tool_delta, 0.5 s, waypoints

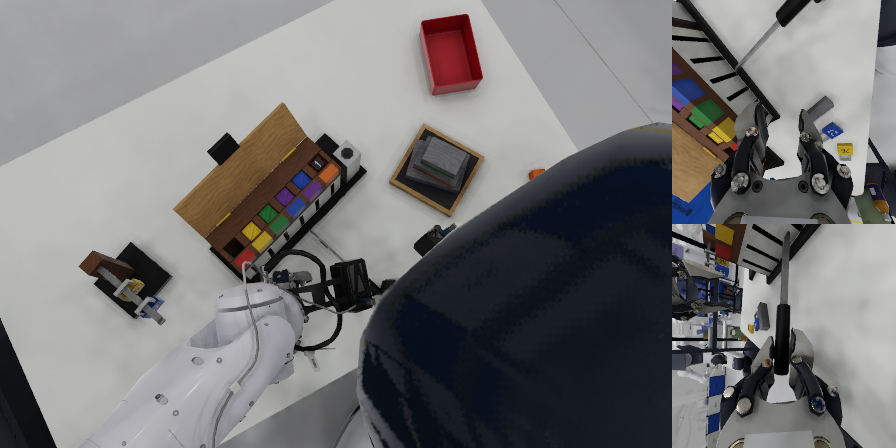R 71 973 68, -92 37 10, 38 84 38, 18. L -58 909 67, 14 96 24, 20 21 -96, 40. Camera 1023, 0 98 19, 100 0 0

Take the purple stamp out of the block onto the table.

R500500500500500500482 L516441466509543446499
